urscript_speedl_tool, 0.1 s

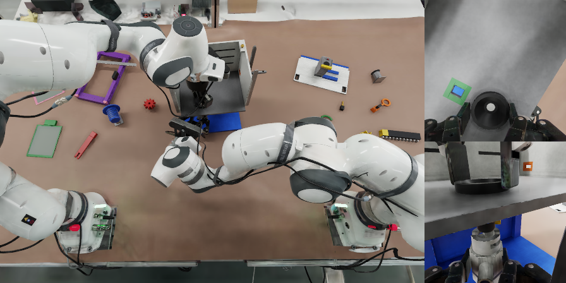R -48 837 441, 39 24 89, 92 -1 -40, 38. L -49 734 439, 2 100 -1, 59 -2 -81, 52. Camera 935, -1 94 35, 100 1 0

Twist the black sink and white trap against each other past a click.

speedl(in_tool([0.023, 0.011, -0.009, -0.08, 0.00, 0.02]), a=5) # right
rq_move(254) # right
speedl(in_tool([0.000, 0.000, 0.000, 0.00, 0.00, 0.00]), a=5) # left
rq_move(222) # left
